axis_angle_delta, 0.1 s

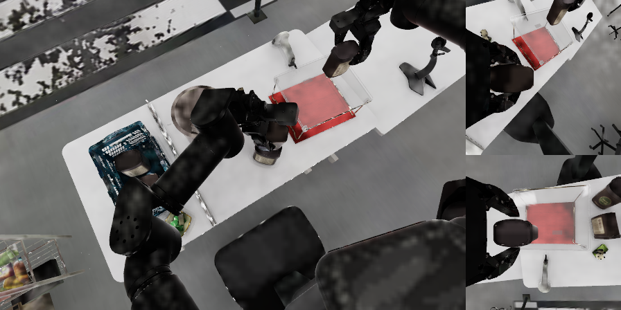R 505 -555 223, 0 0 -100, 99 -14 0, 81. L 389 -162 223, -25 -42 -87, -71 69 -13, 65. Camera 208 104 956, 25 -16 -95, -54 -84 0

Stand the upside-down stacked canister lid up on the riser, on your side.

right position: 0.1 0.5 3.2; rotation: 0.93 -0.09 -0.36 1.1; gripper: 8.1
left position: 0.1 0.5 0.6; rotation: -0.54 -0.74 -0.40 9.8; gripper: 5.0
